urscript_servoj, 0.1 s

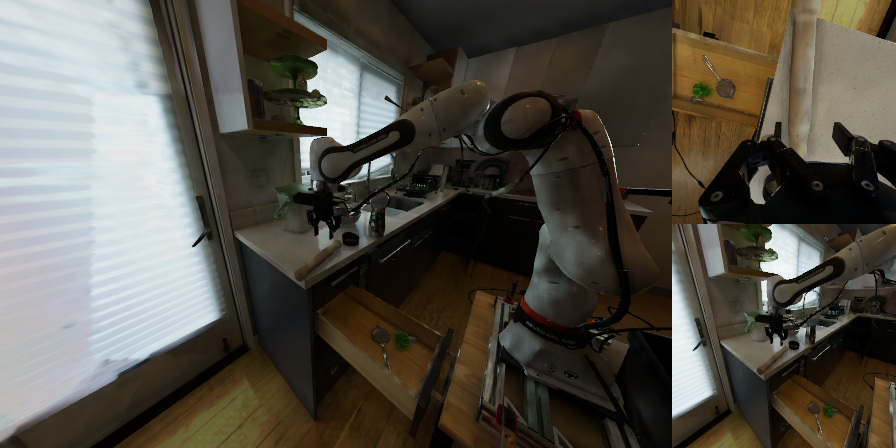R joints 10 24 8 -91 -4 115 95, 646 196 109, 0 0 -100, 97 25 0, 64. Camera 159 659 413, 63 -69 -36, -74 -68 1
servoj([0.1786, 0.4127, 0.1382, -1.5914, -0.0684, 2.0083, 1.6515])
rq_move(71)

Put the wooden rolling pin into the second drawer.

servoj([0.1828, 0.4356, 0.1376, -1.6036, -0.0752, 2.0429, 1.6575])
rq_move(69)
